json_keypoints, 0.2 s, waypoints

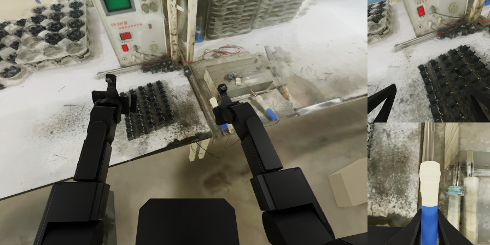R 580 -123 100, 53 18 -83, 32 -95 1, 21. L 617 270 168, 86 9 -50, 1 -99 -16, 99. Base. Camera 218 24 671, 49 0 -87, 0 -100 0
{"right": {"points": [515.8, -144.1, 199.0, 573.3, -103.8, 99.6, 586.3, -142.2, 99.8]}, "left": {"points": [514.3, 259.5, 228.2, 617.9, 211.4, 158.0, 616.9, 329.2, 177.3]}, "base": [0.0, 0.0, 0.000]}

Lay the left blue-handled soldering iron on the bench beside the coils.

{"right": {"points": [523.2, -108.3, 199.2, 582.5, -74.6, 99.9, 589.2, -93.5, 99.6]}}
